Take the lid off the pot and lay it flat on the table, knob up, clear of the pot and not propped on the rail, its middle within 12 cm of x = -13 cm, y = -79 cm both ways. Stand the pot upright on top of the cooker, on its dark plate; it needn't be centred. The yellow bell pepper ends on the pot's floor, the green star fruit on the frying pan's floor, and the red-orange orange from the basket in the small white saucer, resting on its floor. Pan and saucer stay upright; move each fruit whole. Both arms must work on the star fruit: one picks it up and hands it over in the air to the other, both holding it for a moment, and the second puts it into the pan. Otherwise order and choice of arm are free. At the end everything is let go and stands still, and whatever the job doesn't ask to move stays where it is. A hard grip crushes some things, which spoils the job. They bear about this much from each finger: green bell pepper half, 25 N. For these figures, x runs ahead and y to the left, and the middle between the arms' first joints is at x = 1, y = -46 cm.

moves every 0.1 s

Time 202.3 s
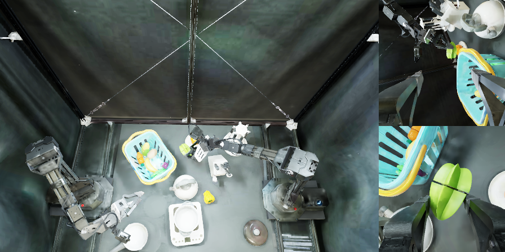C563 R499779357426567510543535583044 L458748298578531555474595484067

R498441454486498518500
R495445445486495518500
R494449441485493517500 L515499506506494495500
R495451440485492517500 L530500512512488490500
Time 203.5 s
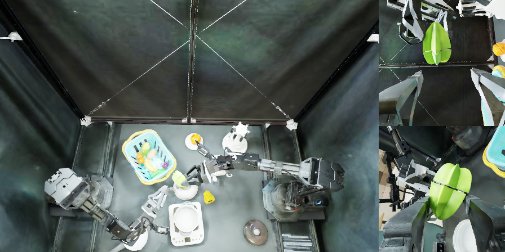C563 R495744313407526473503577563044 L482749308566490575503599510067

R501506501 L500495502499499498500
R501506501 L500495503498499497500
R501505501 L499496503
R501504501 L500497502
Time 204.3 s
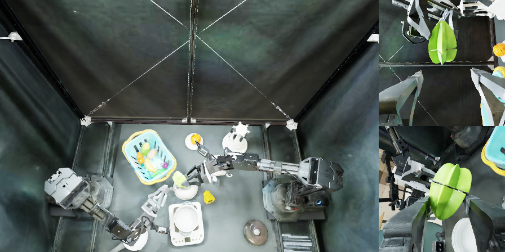C563 R495746313408526472503578563044 L483748308565490575505599509067

hold
hold
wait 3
L507498511
L515496521
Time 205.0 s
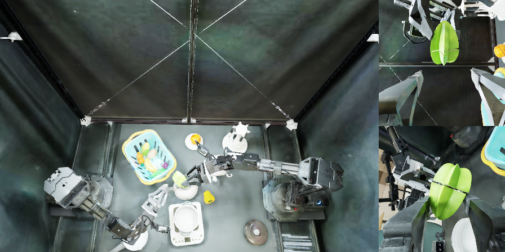C563 R495746313408526473503578563044 L484747310565489575506599509067

L520496528
L522496527
L519497519
L516497513
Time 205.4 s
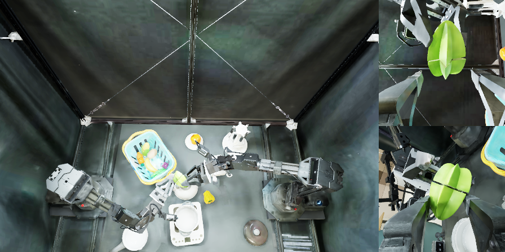C563 R495746313408526473503578563044 L490746319564489576507599508067

L510498506
L505500501
L503501498
L502501498
L502501498501500502494
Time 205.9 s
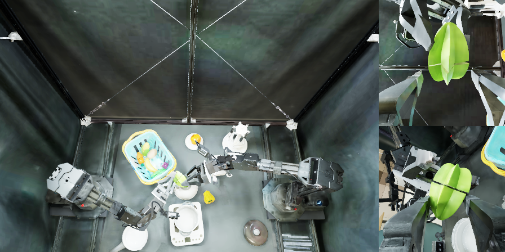C563 R495746313408526473503578563044 L491745321564489576507599508066

L503501498501500502494
L502501499500500501488
L501503499500500501488
L501502500500500501488
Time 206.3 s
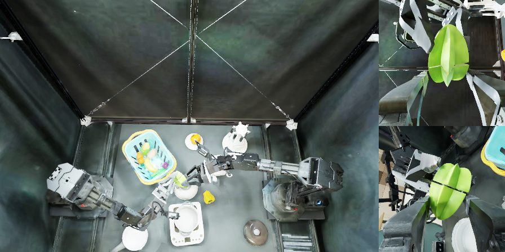C563 R495746313407526473503578563044 L492745320564490576506599508051

L501501499501500501488
L501500499501500500488
L501500499501500500488
L500499499500500500494
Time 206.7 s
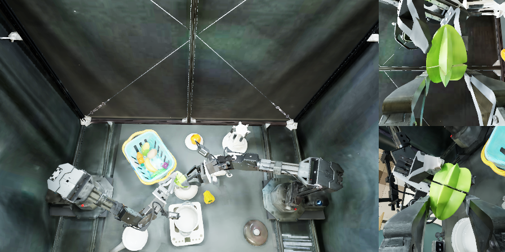C563 R495746313408526472503578563044 L492746320564490576505599509046

L501499499500500500494
L500500499500501500494
R500500500500501500521 L500500499500501500504
R500500501500501500521
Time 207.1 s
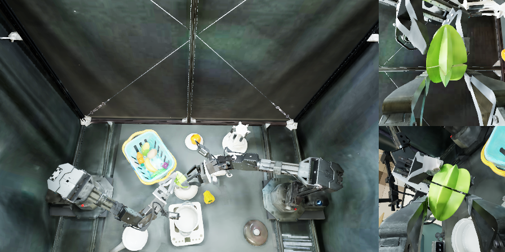C563 R495746313407526473504578563055 L492745320565490576505599509047

R514496504500500500514
R527492507
R539490508508497500500 L493501494
R544493507516494501500 L487502488
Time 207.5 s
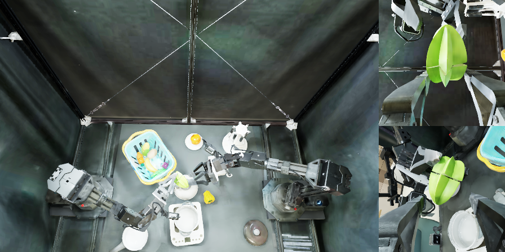C563 R504744315408528472502574567063 L491746319565490576505599509047

R542502497527488500500 L476513476493500507500
R539510491534483499500 L468522469485501513500
R535517487538479497500 L459534461475503521500
R532520485538477496500 L453544457468504528500
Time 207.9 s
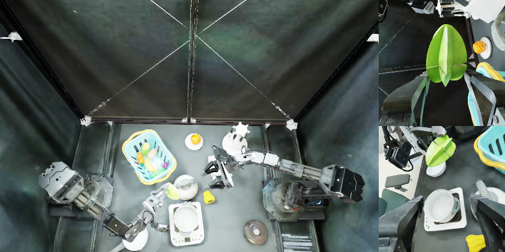C563 R516746312414539468488546588063 L483752310565510575491599494047

R527526487536475494500 L450550456465504531500
R524531487535473493500 L450551456463503531500
R518534488534471491500 L451550455462502531500
R514533490533470491500 L452548452462501531500
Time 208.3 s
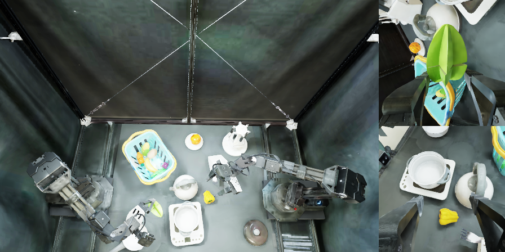C563 R525757308429561464460507591063 L465770295553563556455578456046

R509534493531469490500 L452548450462499531500
R506535495530468490500 L451548449462497531500
R503535497528467490500 L452550451464492532500
R502535497527466489500 L452552453465488533500
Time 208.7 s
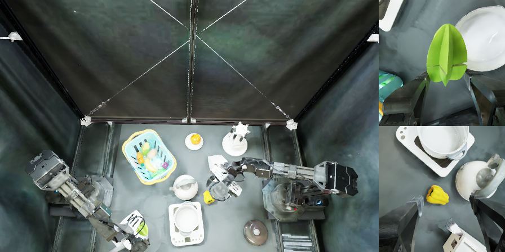C563 R529771306455584469423482561063 L447789275517597516435523428046

R501534498527466489500 L464555467477490524500
R500533499526465489500 L477554481488493514500
R500532499525465489496 L488540491495497506500
R499532500525464489500 L493527498498498503500
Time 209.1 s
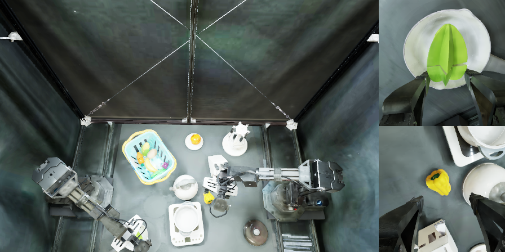C563 R530784306479596483403482515062 L440804268501600501438501421046

R499533500522468490500 L496515500
R499534500519472491500 L496510502
R498521500511484495500 L496506502
R497508499505493498500 L496505502
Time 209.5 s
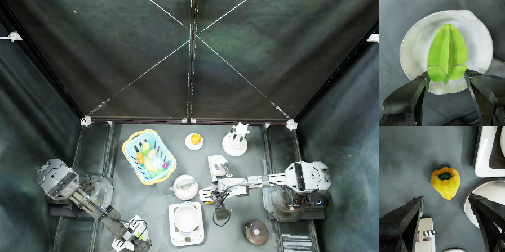C563 R531793306492600498402492484061 L440805268501600500438501421046

R497501499 L496505502
R497500499 L496505502
R497499498 L497504502
R498499498 L498502501
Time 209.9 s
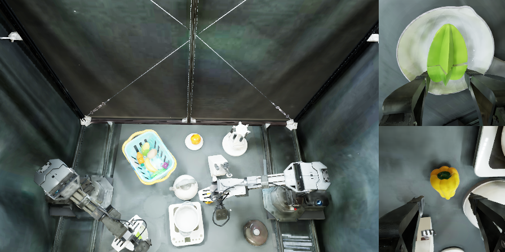C563 R531794306492600499402492483061 L439806268500600500439500421046

R498499499
hold
hold
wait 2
R499516500 L500500500500501500514
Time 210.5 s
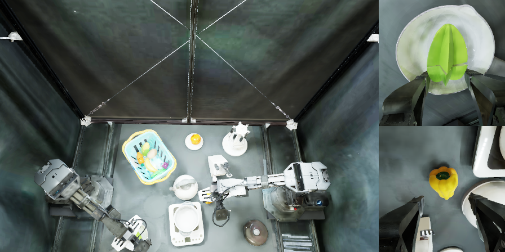C563 R530794306492600499402492482061 L439807268499600500439500421048

R498532500500501501500 L500499500500501500508
R500535499 L500488500
R502531499 L501477500
R504519499 L497461502
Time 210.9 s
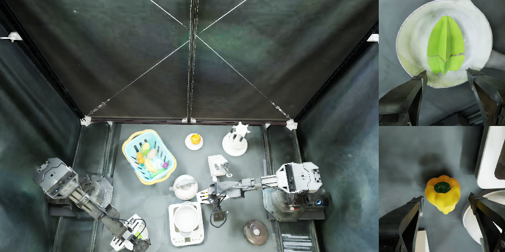C563 R528804306490600499402490483061 L437803269498600502438500421054

R505510500 L495450504
R505505500 L486445510
R505503500 L479444516
R505504500499501499494 L486461511
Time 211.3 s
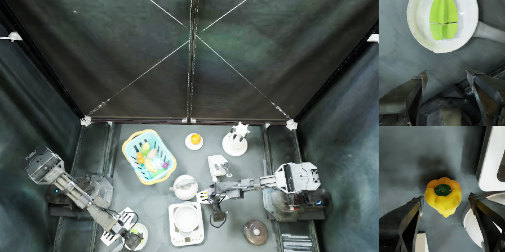C563 R528805306490600499402490483060 L432787274498600502439500421054

R505504500499501499494 L495480503
R505503500500500499488 L501492498
R503502501500500499488 L503494497
R501501501500500499488 L503495496
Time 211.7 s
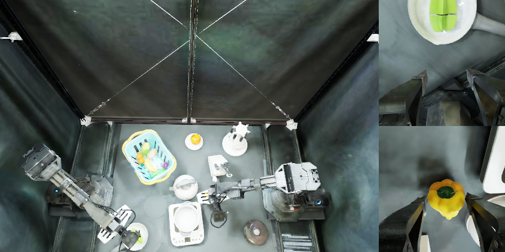C563 R529805305491600499402491483051 L430784275498600502439500421054

R501500501500500500488 L503495496
R500500501500500500494 L503496497
R500500501500500500494 L502497498
R501500500500500500494 L501498499
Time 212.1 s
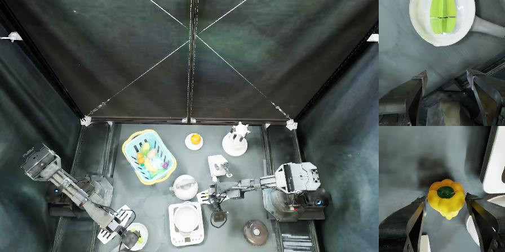C563 R529805305491600499402491483051 L431783274499600501439500421054

R500500500500500500504
hold
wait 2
R500488500
R500478500
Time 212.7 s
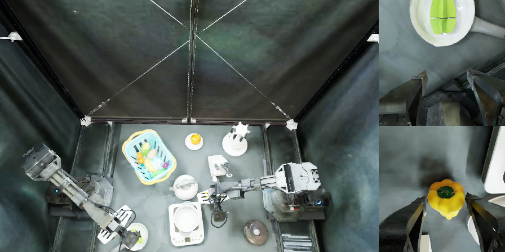C563 R530805305492600499402492483051 L431783274499600501439500421054

R497459498500505500500
R490445497500510501500
R480436488499514500500
R472433478499515500500
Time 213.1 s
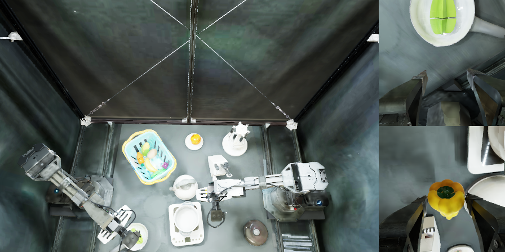C563 R528788304495600499400495497051 L431783274499600501439500421054

R461441466499514499500
R454451459500513499500
R449471454500512498500
R446485451500513499500
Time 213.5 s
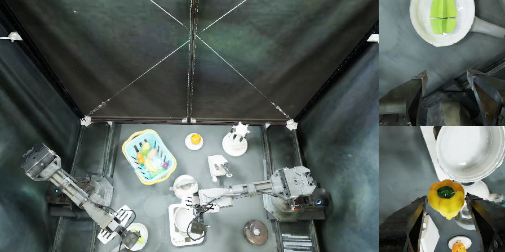C563 R512775290499600500401499516051 L431783274499600501439500421054

R457516462500515499500
R468540471500516500500
R481547485500510501500
R488542493500504502500
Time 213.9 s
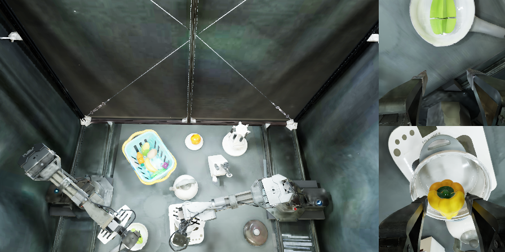C563 R503787282502600500405502531051 L431783274499600501439500421054

R493528496
R496517497
R497504497
R498499497
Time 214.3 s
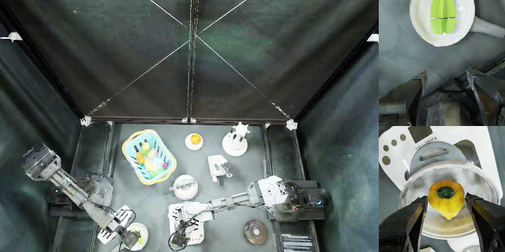C563 R502796282502600501405502532051 L431783274499600501439500421054

R498499497
R497498497
R498498497
R498498497
R498498497
R498498497
R498498497
R498498497
R498498497
R498498497
R498498497
R498498497500499502514
R498498497500499502507
R498486497
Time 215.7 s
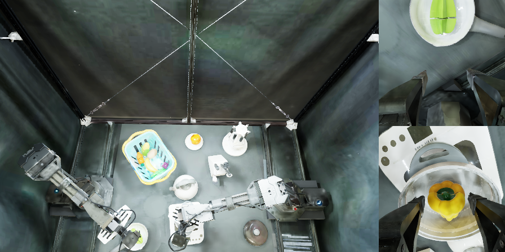C563 R502796281502600501405501532059 L431783274499600501439500421054

R498473497
R503457499
R507443501499500503500
R518435503499500504500
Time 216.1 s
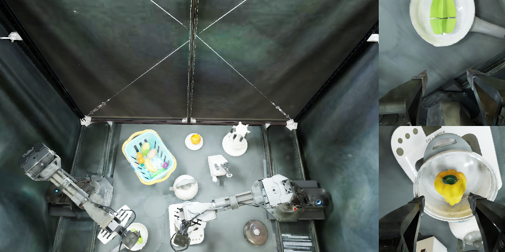C563 R506786282504600501405503531059 L431783274499600501439500421054

R527434505499500504500
R520454503499500503500
R510476501
R502490500
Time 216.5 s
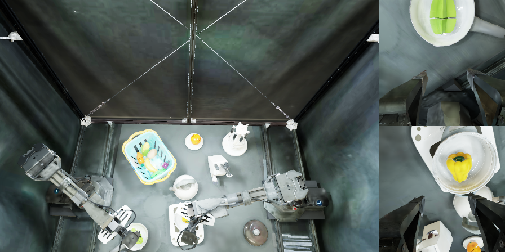C563 R511774283502600501405502531059 L431783274499600501439500421054

R501492500
R500492499
R500494499
R500496500
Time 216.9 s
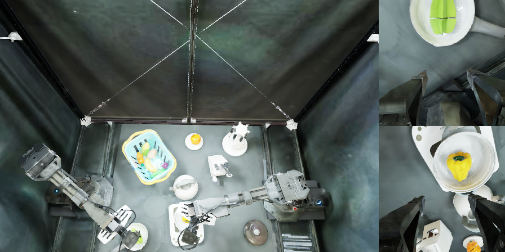C563 R511772283501600500405501531059 L431783274499600501439500421054

R500498500
hold
hold
hold
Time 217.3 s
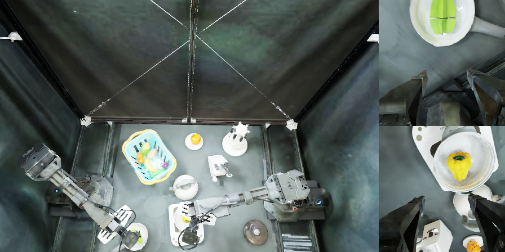C563 R511772283501600500405501531059 L431783274499600501439500421054

hold
hold
hold
hold
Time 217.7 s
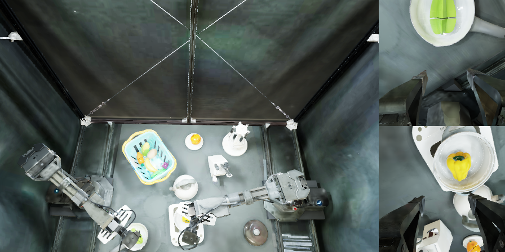C563 R511772283501600500405501531059 L431783274499600501439500421054

hold
hold
hold
hold
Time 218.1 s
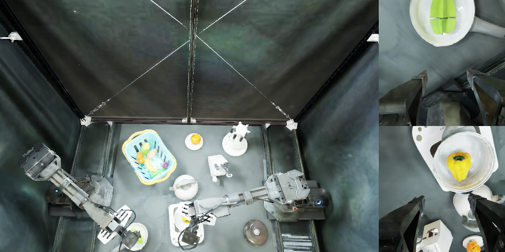C563 R511772283501600500405501531059 L431783274499600501439500421054

hold
hold
hold
hold
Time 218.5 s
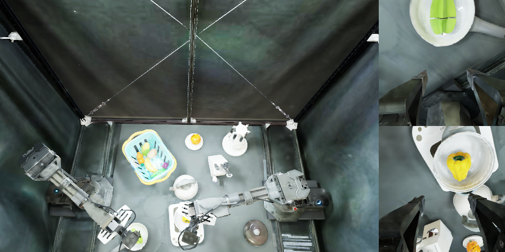C563 R511772283501600500405501531059 L431783274499600501439500421054

done
